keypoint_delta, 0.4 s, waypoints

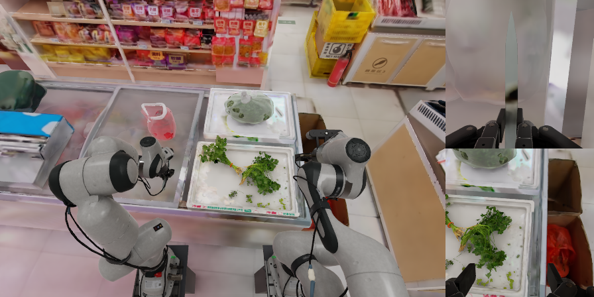R 360 830 497, -1 89 46, 100 1 0, 89. L -330 1164 573, 0 100 -1, 100 0 -7, 18. Camera 1255, 0 83 55, 100 1 0

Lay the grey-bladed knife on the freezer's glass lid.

L494534504482500502518500499
